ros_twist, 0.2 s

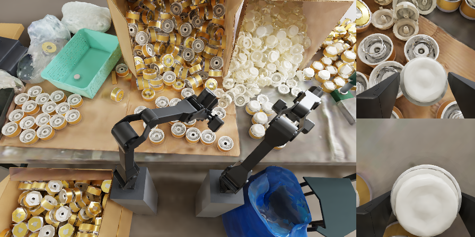R 315 -521 32, 16 -15 -98, -70 -71 -1, 67. L 302 -136 95, 42 -49 -77, -75 -66 1, 56. Camera -196 4 940, 48 1 -88, 4 -100 1

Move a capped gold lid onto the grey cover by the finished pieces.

right_twist: {linear: {x: 0.000, y: -0.002, z: -0.027}, angular: {x: 0.00, y: 0.00, z: 0.00}}
right_gripper: {position: 0.062}
left_twist: {linear: {x: 0.034, y: -0.038, z: -0.013}, angular: {x: 0.00, y: 0.03, z: -0.04}}
left_gripper: {position: 0.053}
